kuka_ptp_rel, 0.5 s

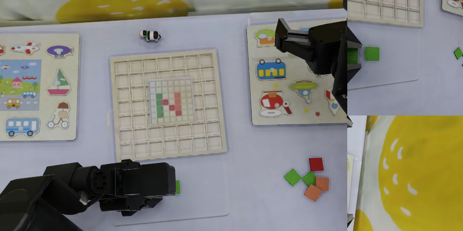R joints -1 -14 -6 -141 -32 82 -13, 460 -228 216, 80 10 -59, 14 -99 1, 107. L joints 5 39 -46 -134 -32 54 -61, 207 42 41, -1 -50 -87, -100 0 1, 24. Camera 158 5 837, 23 -1 -97, -4 -100 0

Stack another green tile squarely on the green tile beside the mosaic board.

L: PTP_REL {A1 -0.90, A2 -1.39, A3 -1.44, A4 0.63, A5 -1.21, A6 0.88, A7 -0.23}
L: GRIP(16.8)
